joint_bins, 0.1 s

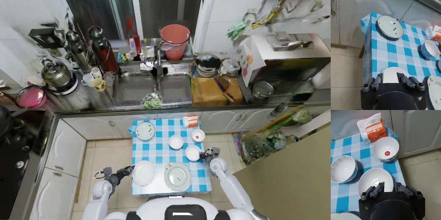R joints -71 54 12 110 78 -42 41, 421 -237 97, 50 9 -86, -13 -98 -18, 28. L joints 98 -57 -40 -111 -55 42 6, 333 262 109, 55 -40 -73, -4 -89 46, 37. Camera 76 44 1363, 49 -2 -87, -3 -100 1

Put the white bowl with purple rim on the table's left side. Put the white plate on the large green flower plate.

128 126 127 127 128 130 126 77 128 143 134 142 110 127 139 78
